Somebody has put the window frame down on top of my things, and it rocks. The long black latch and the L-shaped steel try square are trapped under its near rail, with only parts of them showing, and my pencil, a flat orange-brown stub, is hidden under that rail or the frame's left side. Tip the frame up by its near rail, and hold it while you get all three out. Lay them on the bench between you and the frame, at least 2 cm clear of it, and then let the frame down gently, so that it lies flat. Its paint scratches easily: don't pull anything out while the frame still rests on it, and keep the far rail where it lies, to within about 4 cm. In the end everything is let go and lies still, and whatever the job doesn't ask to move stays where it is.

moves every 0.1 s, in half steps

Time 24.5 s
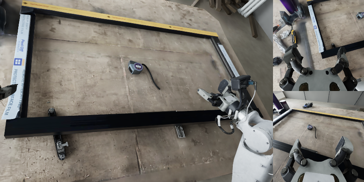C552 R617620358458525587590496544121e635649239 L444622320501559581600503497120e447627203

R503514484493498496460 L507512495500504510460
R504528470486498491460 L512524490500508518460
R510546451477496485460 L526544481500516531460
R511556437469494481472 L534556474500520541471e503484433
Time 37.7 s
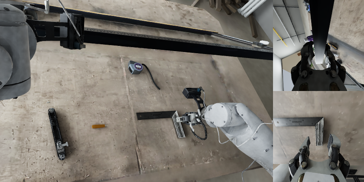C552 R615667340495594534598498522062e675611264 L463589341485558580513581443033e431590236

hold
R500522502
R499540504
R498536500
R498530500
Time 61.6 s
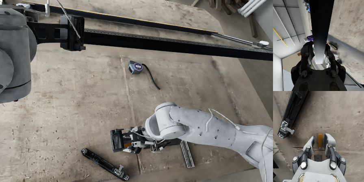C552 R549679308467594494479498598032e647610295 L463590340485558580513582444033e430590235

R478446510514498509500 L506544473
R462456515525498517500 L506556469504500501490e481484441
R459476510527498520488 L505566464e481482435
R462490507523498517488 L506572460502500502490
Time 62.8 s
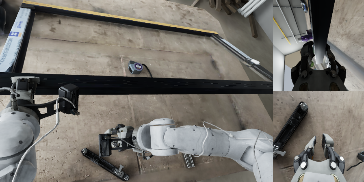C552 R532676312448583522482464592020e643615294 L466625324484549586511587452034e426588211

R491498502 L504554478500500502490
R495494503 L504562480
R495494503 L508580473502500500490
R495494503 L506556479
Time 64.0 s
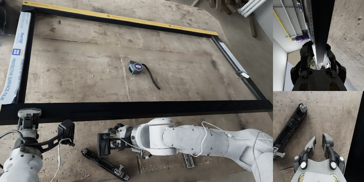C552 R532675312448582522482464592020e643616294 L467657316482540590508592461037e429600208

L507582483500500500490
L507560485e514534491
L507550487e514528491
L504548491500500500490
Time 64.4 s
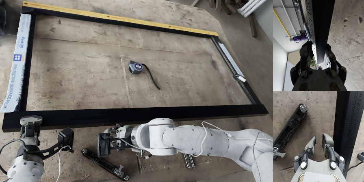C552 R532675312448582522482464592020e643616294 L468667315482539590508592462039e432606208

L504548491
L504542491500502500490
L504526491500502500521
L506516491498500500521
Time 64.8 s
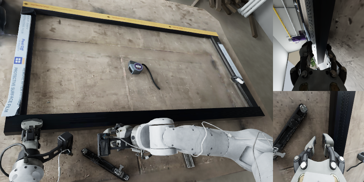C552 R532675312448582522482464592020e643616294 L468673315483538591508592463049e433609208

L504508493498500500518
L499502496
L499506494
L499506494
L499506496
L501504486
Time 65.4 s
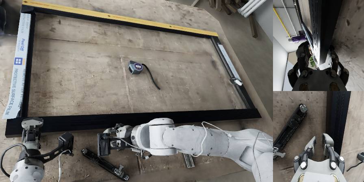C552 R532675312448582522482464592020e643616294 L469673314483538591508593463060e433609207

L502504478
L503504474
L503504474
L504504472
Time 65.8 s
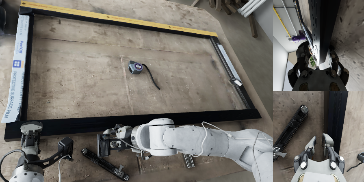C552 R531675312447582521481464592019e643616294 L469673311482538591508593463060e433608206

R501502504 L508504473
L507506477
L506508479
L502512478
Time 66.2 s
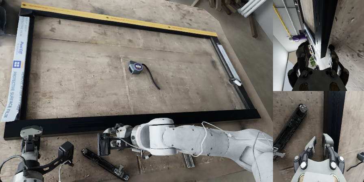C552 R531675313448582522482464591019e643616294 L470672307483537591508593464060e432607204

L504510480
L504508480
L504508480
L502510482
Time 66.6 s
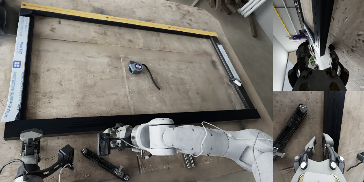C552 R531675313448582522482464591019e643616294 L471672304483537591508593464060e432606204

L500510488
L502510492
L501508494
L501510494
L501510494
L501508494
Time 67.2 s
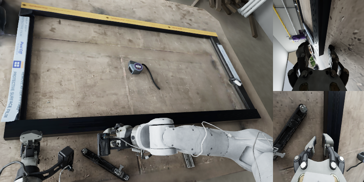C552 R531675313448582522482464591019e643616294 L471673303483538591508593463060e432606203

L501504496
L500504498
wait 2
R503478496 L504488482
R504454491 L507472467
R504434478504500503521 L508446461
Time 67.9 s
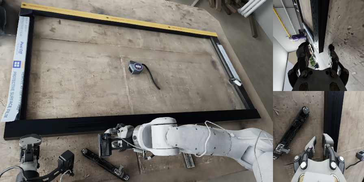C552 R532670310448583522482464592022e643614295 L471670299482539590508592462059e431602202

R507430467504500503521 L509430465
R506440458502498500514 L508430473
R505448464 L508438479
R504470480 L504462491
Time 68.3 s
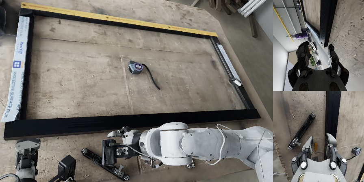C552 R533660303448582522481464591040e644612295 L473659293483539590508592462059e428594200

R501488496 L502484500
R504496503 L497494504
R502496502 L497494504
R502496502 L499494504
R501498504 L499494504
L500496502
L500496502
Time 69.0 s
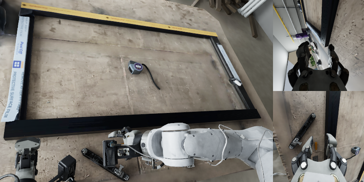C552 R534659303448582522481463591040e645612295 L473657293482539590508592462059e428592200

hold
hold
hold
hold
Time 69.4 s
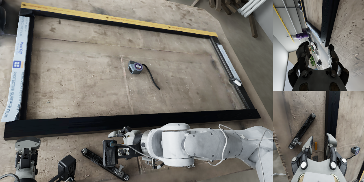C552 R534659303448582522481463591040e645612295 L473657293483539591508592462059e428592200

hold
hold
hold
hold
